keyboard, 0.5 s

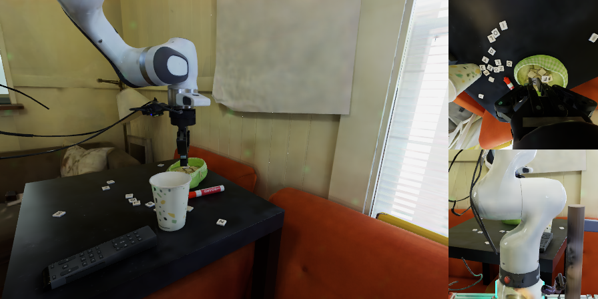R -117 222 669, 2 100 -4, -6 4 100, 17. Camera 301, 1 26 97, 100 -4 0

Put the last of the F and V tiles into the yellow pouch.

> a1 r2 s1 z15
